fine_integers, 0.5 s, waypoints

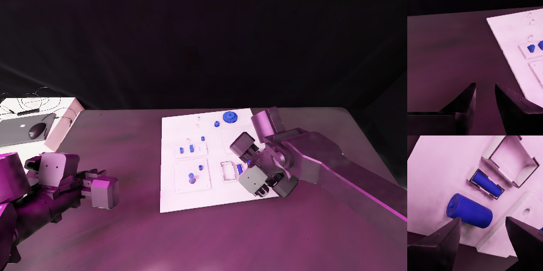R 424 -136 73, 37 6 -93, 65 69 31, 45. L 369 273 161, 76 -11 -64, -15 -99 0, 20. Camera 185 7 548, 60 1 -80, -1 -100 -3
42433,-13591,7257,10817,25842,2925,4548,36948,27312,16089,27851,-2139,12972,1996

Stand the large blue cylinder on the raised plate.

41687,-14857,6555,-202,26575,860,4569,36932,27314,16116,27849,-2123,12978,2108
